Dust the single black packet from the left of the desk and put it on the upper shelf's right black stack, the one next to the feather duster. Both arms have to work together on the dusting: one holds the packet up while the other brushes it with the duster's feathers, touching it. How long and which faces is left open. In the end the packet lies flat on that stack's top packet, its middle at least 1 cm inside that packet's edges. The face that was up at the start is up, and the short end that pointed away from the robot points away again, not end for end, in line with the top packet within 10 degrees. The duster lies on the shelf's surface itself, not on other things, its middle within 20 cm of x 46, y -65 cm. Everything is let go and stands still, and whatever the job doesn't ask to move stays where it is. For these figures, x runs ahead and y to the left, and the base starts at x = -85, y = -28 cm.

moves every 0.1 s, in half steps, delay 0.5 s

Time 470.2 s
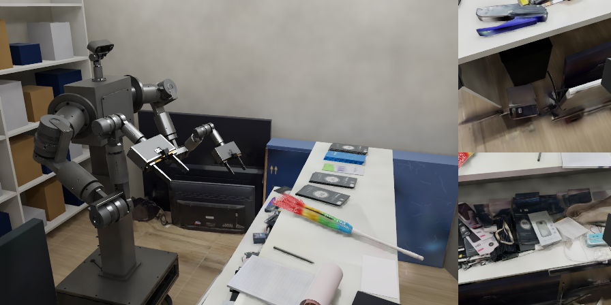C520 R455641577573554459452500412096e397677591 L511719776554571455436500423096e422716849 E500532

B521498512
B522498512
B522498512
B522499512
B522499512
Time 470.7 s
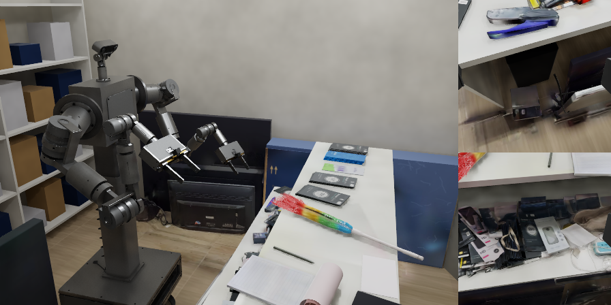C520 R466641578574554461454500411096e407677590 L517719778555571456438500421096e425716849 E500532

B522499512
B522499512
B522500512
B521500512
B521500512
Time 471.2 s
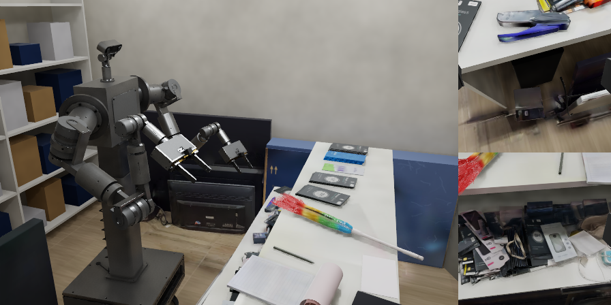C520 R476641579575554463456500410096e417677590 L522719780556571458440500420096e429716849 E500532

B521500512
B522500512
B522500512
B522500512
B522500512
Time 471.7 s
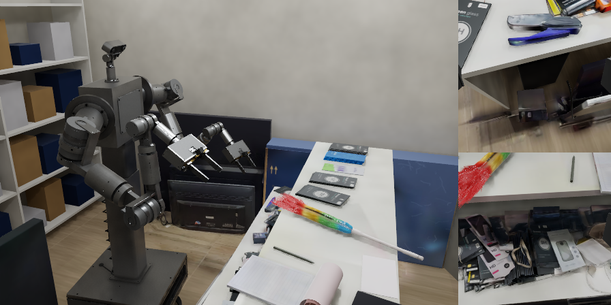C520 R486641580576554465459500409096e427677590 L527719783557571459442500418096e432716849 E500532

B522501512
B522501512
B522501512
B522500512
B522500512
